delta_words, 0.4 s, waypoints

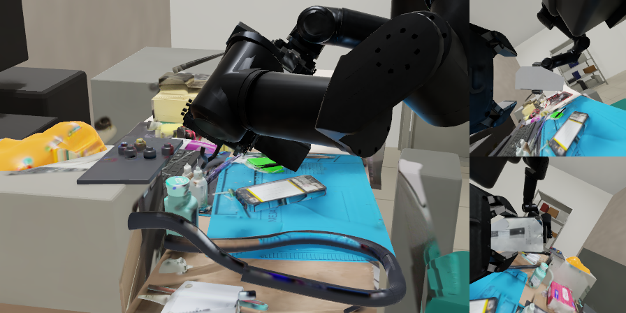R 67 301 1097, -23 1 -97, -49 86 12, 77. L 22 284 1037, 21 0 98, -48 87 10, 95. Camera 524, 0 37 93, 100 0 0

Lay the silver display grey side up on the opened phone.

R left 1 near 4 tipaway 0 close 15 L up 1 away 1 cw 1 close 1
